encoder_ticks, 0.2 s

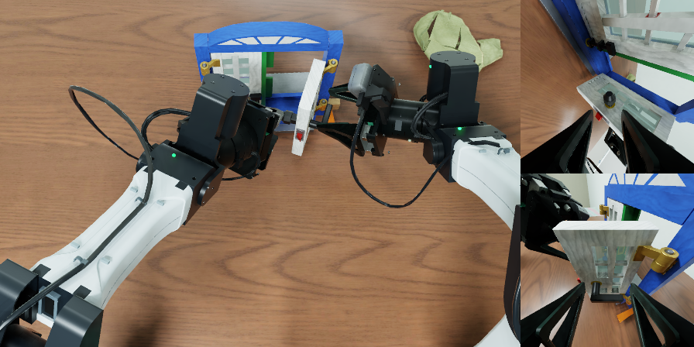R joints 6 105 58 6 -59 -38, 408 -71 161, 32 88 -34, 94 -33 2, 58. L joints -28 93 58 -7 13 -95, 381 18 161, 55 -52 -66, 65 -23 72, 36. Camera 34 36 901, 34 0 -94, 0 -100 0
2112,3245,2709,2116,1380,1620,58,1733,3101,2705,1967,2198,964,36

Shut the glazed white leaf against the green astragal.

2109,3238,2716,2108,1378,1614,58,1744,3082,2703,1960,2212,975,36
